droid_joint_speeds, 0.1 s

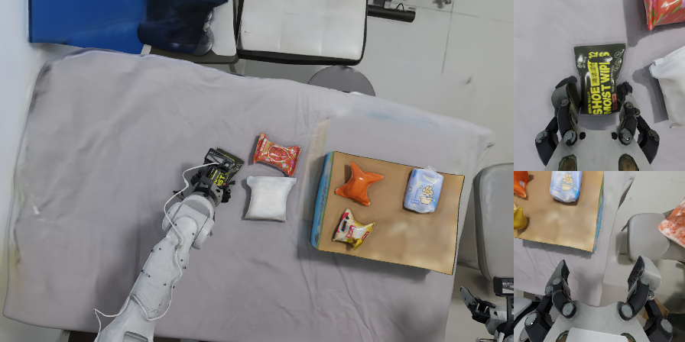R joints -113 -21 126 -122 -17 9 67, 397 -406 248, 56 10 -82, 17 -98 -1, 109. L joints 61 -67 -64 -75 62 -2 -53, 532 247 14, 52 -12 -85, -31 -95 -5, 69. Camera 509 142 1334, 4 0 -100, 19 -98 0

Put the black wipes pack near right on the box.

[0.00, 0.00, 0.00, 0.00, 0.00, 0.00, 0.00, 0.09, -0.01, 0.08, -0.05, -0.35, -0.07, 0.08, -0.33, 0.76]
